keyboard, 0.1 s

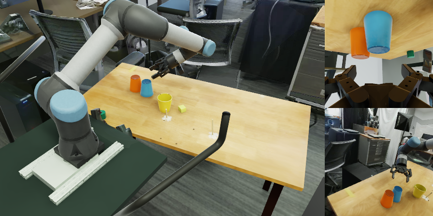R -57 775 1329, -85 51 -13, 16 0 -99, 85. Camera 909, 0 61 79, 100 0 0

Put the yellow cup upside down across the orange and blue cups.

> d5 f2 s10 q3
